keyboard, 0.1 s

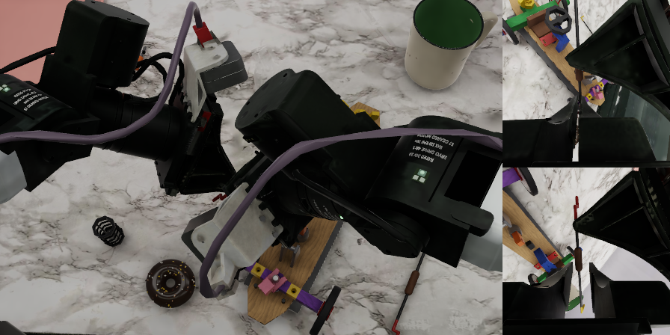R 1 494 233, -48 80 37, -57 -60 56, 24. L -46 509 219, 84 54 2, 31 -44 -84, 3. Camera 697, -5 91 41, 100 5 0

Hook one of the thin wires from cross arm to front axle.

L> x3
